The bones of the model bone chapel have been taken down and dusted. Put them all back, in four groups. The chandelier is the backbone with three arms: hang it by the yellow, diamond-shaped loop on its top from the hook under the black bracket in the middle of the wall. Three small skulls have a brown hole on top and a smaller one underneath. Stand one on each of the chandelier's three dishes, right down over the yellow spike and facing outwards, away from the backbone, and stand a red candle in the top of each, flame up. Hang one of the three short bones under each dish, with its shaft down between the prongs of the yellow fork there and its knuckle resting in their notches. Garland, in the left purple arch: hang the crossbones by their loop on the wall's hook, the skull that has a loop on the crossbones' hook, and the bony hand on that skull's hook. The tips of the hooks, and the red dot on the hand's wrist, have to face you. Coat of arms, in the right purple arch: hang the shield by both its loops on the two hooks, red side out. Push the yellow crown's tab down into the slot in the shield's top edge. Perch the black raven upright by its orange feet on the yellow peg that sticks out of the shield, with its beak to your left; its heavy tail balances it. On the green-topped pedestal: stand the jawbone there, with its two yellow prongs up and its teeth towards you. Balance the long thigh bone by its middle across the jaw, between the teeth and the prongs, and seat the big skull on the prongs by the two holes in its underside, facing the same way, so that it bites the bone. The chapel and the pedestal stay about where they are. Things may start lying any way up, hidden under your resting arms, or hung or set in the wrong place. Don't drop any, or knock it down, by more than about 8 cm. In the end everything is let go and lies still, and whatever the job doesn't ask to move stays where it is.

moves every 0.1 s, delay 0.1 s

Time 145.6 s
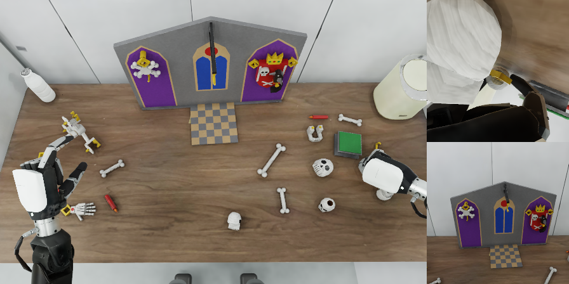C566 R622705328538547579410539520035e623647236 L418654312559531575491411545069e407691205

R500476500 L528510499500502509483
R501477500 L527509498500503507493
R494478507503503505490 L529509498500503506500
R484482512504504510490 L532511499500502509500
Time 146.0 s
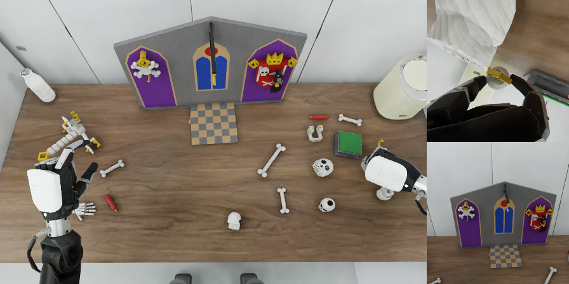C566 R622699328539548579410538521034e624645236 L426657312556538574502411545059e409692205

R478483514504503512490 L535511499500503509500
R477487513503503513490 L536512498500504509500
R476488514504504513490 L537512498500504510500
R476487514504503513490 L537511498499504510500
